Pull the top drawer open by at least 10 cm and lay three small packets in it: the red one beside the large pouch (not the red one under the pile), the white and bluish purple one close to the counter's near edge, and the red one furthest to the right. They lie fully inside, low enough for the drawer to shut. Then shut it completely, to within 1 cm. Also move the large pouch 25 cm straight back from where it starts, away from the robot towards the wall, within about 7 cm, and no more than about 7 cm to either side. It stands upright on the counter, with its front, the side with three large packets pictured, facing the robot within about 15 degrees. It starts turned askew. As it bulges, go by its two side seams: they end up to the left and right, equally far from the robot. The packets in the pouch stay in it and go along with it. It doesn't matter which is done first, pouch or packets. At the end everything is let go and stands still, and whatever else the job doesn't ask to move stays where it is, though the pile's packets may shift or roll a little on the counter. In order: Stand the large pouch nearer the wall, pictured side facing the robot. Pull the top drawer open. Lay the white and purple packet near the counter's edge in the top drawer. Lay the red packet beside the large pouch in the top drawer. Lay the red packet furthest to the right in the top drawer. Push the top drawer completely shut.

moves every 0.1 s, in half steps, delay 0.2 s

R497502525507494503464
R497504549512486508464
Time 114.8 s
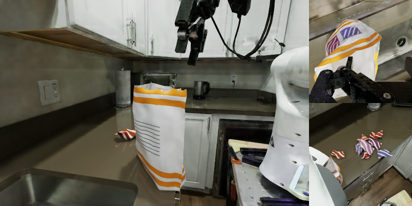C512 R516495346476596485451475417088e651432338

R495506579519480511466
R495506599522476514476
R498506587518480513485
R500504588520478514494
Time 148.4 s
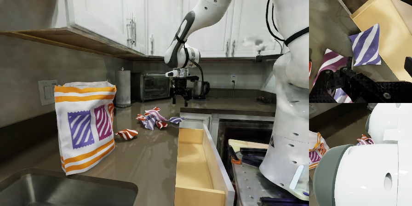C512 R538553474502600501566499425087e571423379

R483528514498488504500
R483526512498490504500
R486522511498492504500
R490516508496494505500
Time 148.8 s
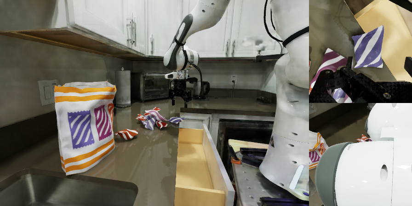C512 R538555475502600502570500428087e569425380

R490512508496496505500
R490510507496496505500
R489508506496496505500
R490508502
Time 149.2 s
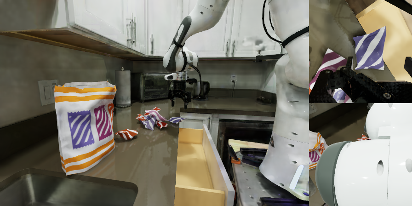C512 R537557475502600502571500429087e568426381

R495506502
R496504498
hold
R500498496
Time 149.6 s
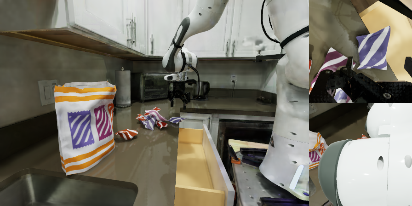C512 R536558476500600501572501430087e567426382

R500498496
R502498496
R502498496
hold
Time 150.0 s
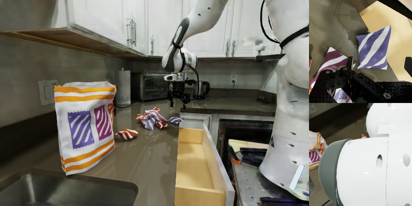C512 R536558476500600500572500430087e567427382

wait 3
R496528498500504500500
R493556497500506500500
R494556499
R498570504
R500574511
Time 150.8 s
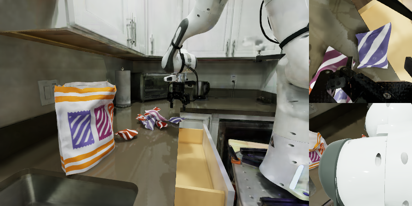C512 R535561474499600498570499429087e565428383

R500574515507500499500
R502572516507500499500
R502552516507500499500
R499532517
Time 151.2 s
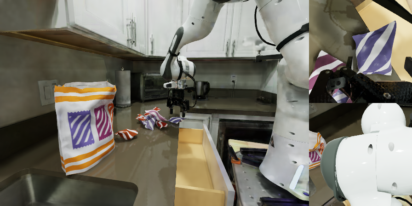C512 R535571474500600498570499428087e561432386

R497516516504498500460
R495506515506498501460
R496504514506498501460
R499506513504500500460
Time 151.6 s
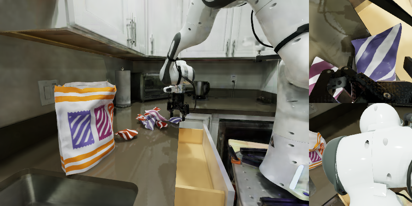C512 R535574474500600498570498428076e559434388

R499506508504500500460
R499506508503500499460
R500482504503500499460
R501456503501500498460
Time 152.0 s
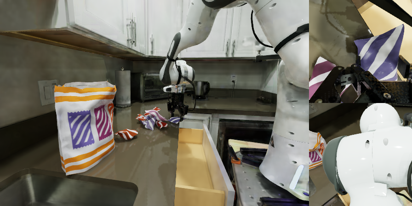C512 R535574475500600500570500428063e559434388

R501418503
R503386497
R504366486
R502360477e587432449
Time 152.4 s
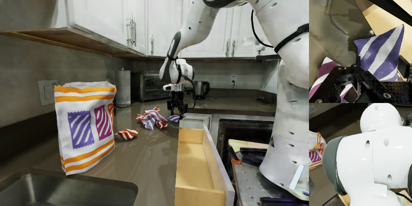C512 R535569479500600502571501429063e561432386

R504396471496502500490e573446460
R510432469494504499490
R514466469494504499490
R518486469494504495490
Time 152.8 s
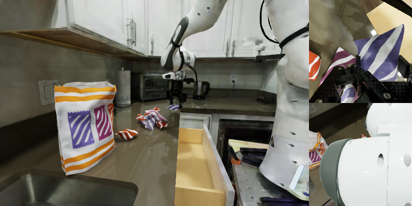C512 R533553479498600503571503430063e567426382

R519494471494504495490
R519492473494504495490
R513490477
R507488484
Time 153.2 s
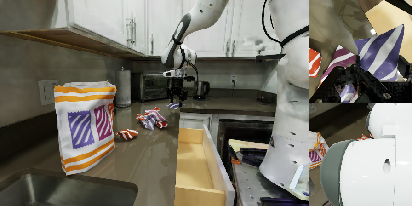C512 R534553478500600501570501429063e570425381

R501490487
R499494493
hold
hold
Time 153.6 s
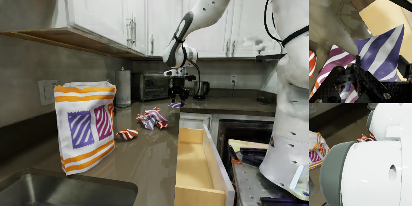C512 R535551476500600500570500428063e571424381

R501502503
R500502504
R500502504
R500502504
R500502504
R500502504
R498502504
R498502504
R507506490501510498490
R514510473501522498490
R523514453502536501490
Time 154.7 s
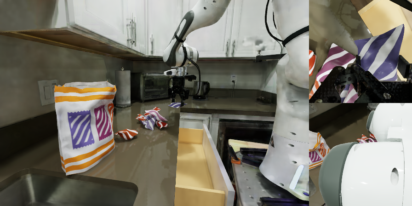C512 R535551475500600500569500428063e572423380

R528514438502544501490
R532512429503548503490
R532508424502550505490
R531506422503552508490
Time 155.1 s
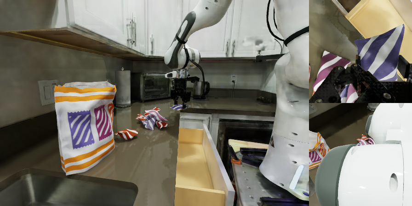C512 R540554469503600499553498415063e573422378

R529504421503552508490
R530504419503552508490
R527504420503552508490
R525504419505554509490
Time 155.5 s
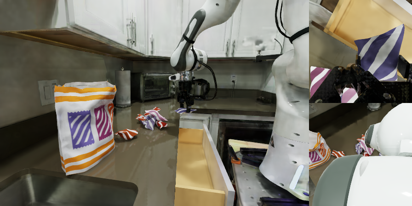C512 R546557459504600499529498404063e580419374

R525506421504554511490
R522518422504552511490
R520532426504550511490
R514554445502536510490
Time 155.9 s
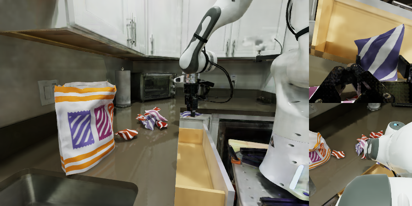C512 R551559448504600499503499400063e588416372

R508572464503524508490
R501582483502516505490
R501596498504508502490
R504606511505502498490
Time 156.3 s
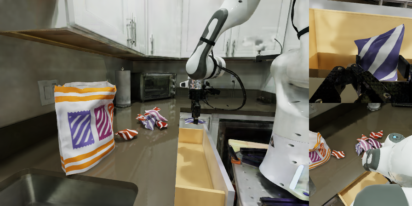C512 R552567440499600498486498401063e587417372

R510612518507498494490
R513584524505496494490
R510584526504498495490
R505586528
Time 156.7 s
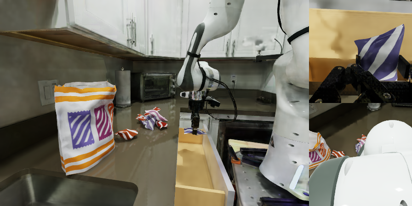C512 R552581438500600499484499401063e572423376

R502596525
R503576523
R504584521e469562583
R502588521e478568589
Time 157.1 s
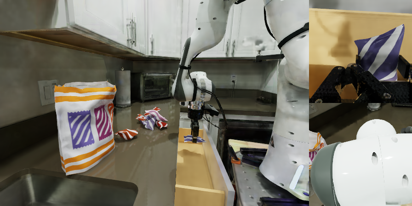C512 R553592438500600499484499401063e563430384

R501590518
R503580517
R503574517
R502564516
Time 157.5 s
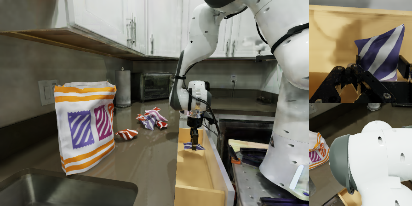C512 R553603439501600499485500401063e559438394

R500556515
R499548513
R501540512
R502536510
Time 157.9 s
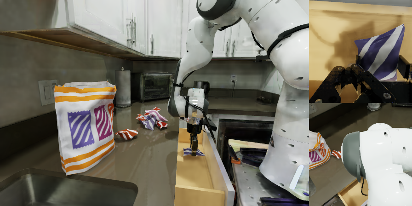C512 R553610440501600499485499401063e558444401

R502532510
R502530510
R502528510
R503526508
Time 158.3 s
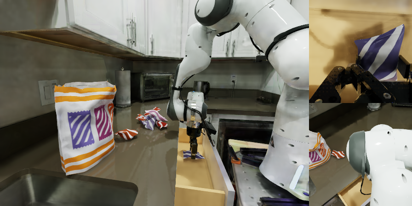C512 R553614440501600499485499401063e558448405

R503520508
R503514508
R501510507
R501508507
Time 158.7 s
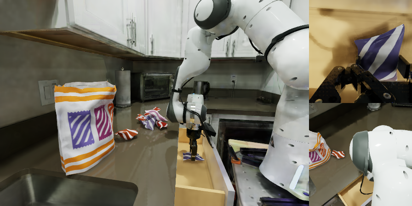C512 R553616440501600499485499401063e559450407

R502506505
R503506503
R503506503
R503504503
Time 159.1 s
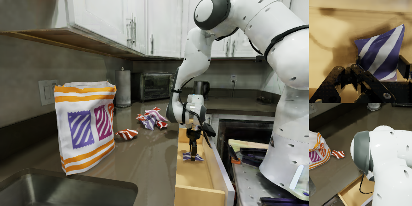C512 R553617441500600500485500401063e559450408

hold
hold
hold
hold
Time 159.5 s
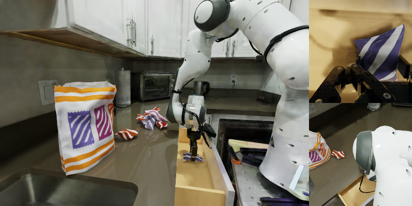C512 R553618441500600500485500401063e559451409

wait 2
R501498498500500500517
R501498498500500500517
R501498498500500500517
R501498498500500500512
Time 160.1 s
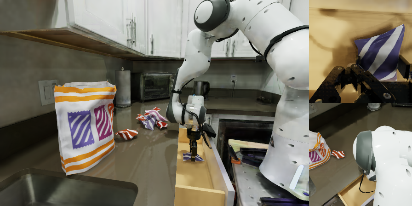C512 R553618441500600500485500401068e559451409

R501462498
R501426498
R500378496
R495340487
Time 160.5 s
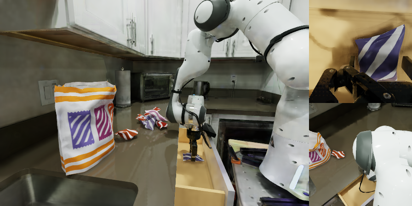C512 R554616443501600502485502401080e559448405

R492318474
R493358462492500503500
R500362452492502503500
R508360453490496502500
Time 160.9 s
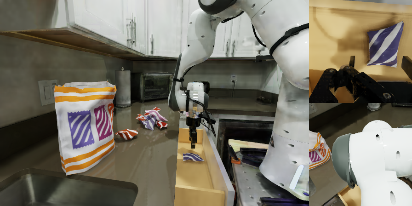C512 R552595447501600504487504401080e560435390

R512346459490492502500
R500334456491486505500
R493330448490482508500
R462344434488476512500e743442438
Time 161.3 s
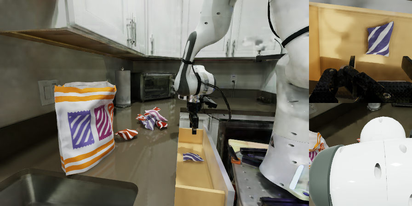C512 R553575448503600505493505400080e574423377

R436354427488470512500e711466446
R416394429491472511500
R414432437493476506500
R416466447496480500500
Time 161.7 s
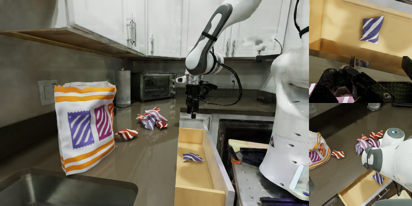C512 R544555442496600501508501400080e597415369

R440488462495484496500
R438498468496486494500
R434502472496486494500
R423504472496484494500
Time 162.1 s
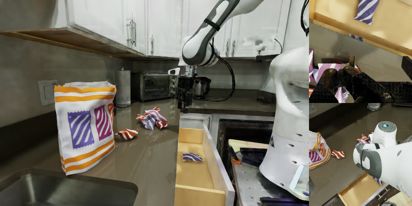C512 R532550435493600500517501402080e601414367

R437506478496486494500
R433508479496486494500
R431508478496484494500
R419506475498482495500
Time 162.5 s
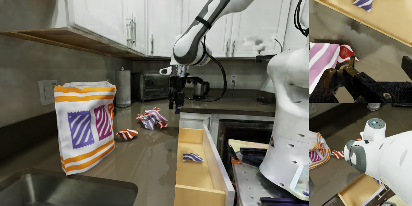C512 R521550431491600499524501403080e595415367

R435506479499486493500
R433508479499486493500
R429508477497484492500
R421508475496482494500
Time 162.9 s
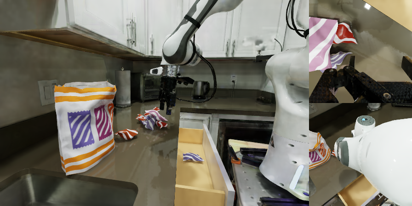C512 R509550427490600499532502405080e587416366

R435508479496486494500
R432508480498484495500
R428508479499484493500
R419506475498482495500
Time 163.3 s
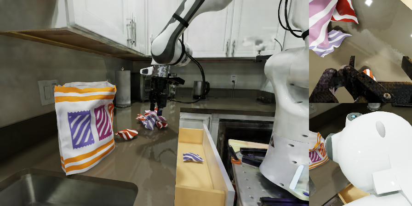C512 R498550424490599498539502408080e580417365

R433508479496486494500
R430512480496486494500
R430514480497484492500
R428514479498484495500
